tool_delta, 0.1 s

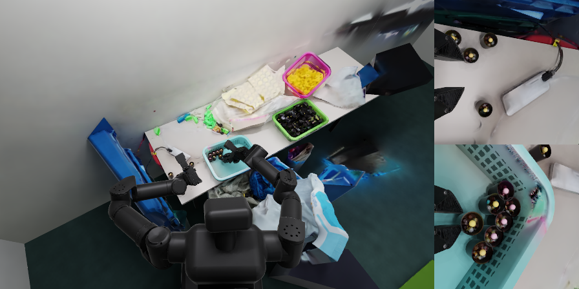R 45 1361 709, -55 79 27, 45 0 89, 17. L -193 1263 558, -28 85 45, 83 -2 55, 37. Camera 1388, 0 86 51, 100 0 0

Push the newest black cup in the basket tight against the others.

R508502506500500500499 L497467506505498495501
